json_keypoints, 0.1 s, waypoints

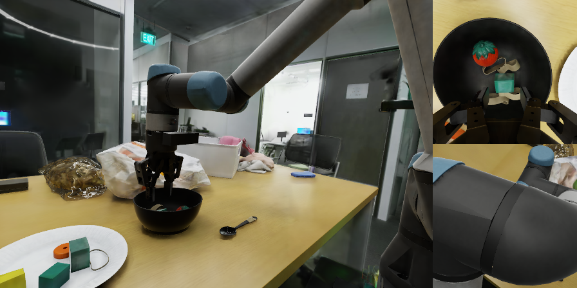R 518 179 84, 1 0 -100, -9 100 0, 44. Camera 95 492 276, 62 -77 -12, -77 -63 7
{"arm": {"points": [517.2, 178.8, 203.6, 520.7, 147.0, 83.6, 514.9, 210.8, 83.6]}}

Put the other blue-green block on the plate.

{"arm": {"points": [516.3, 178.4, 180.0, 520.2, 147.0, 59.9, 512.3, 210.7, 60.1]}}
